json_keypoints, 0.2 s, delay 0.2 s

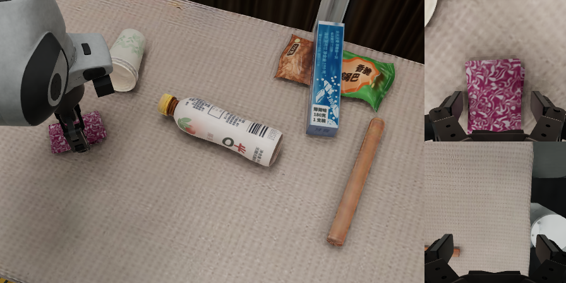R 325 -245 290, -2 -1 -100, -100 -2 2, 85. L 443 381 22, 0 0 -100, -73 -69 0, 70. Camera 151 7 751, 43 18 -88, 40 -92 0
{"right": {"points": [327.1, -243.5, 410.3, 377.7, -243.7, 289.5, 272.8, -245.8, 291.1]}, "left": {"points": [442.9, 381.9, 142.1, 410.3, 350.3, 22.2, 475.9, 412.3, 22.0]}}

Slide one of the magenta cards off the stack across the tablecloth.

{"left": {"points": [442.4, 383.8, 141.2, 409.7, 352.8, 21.1, 475.5, 414.8, 21.2]}}
